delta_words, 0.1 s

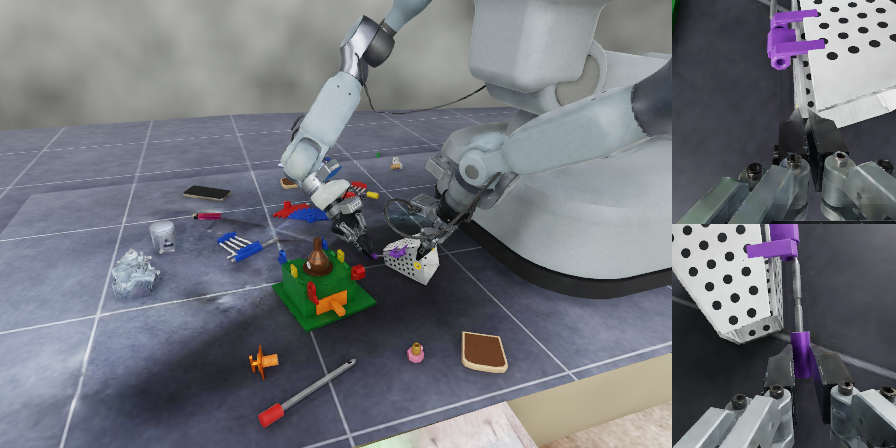R 89 560 875, 60 65 -47, -70 13 -71, 12. L 188 516 794, -26 90 34, 72 -5 69, 3. Camera 584, 0 48 88, 100 0 0

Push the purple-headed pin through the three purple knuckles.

R right 3 down 3 near 1 tipnear 1 ccw 1 tipright 1 close 12 L right 0 close 3
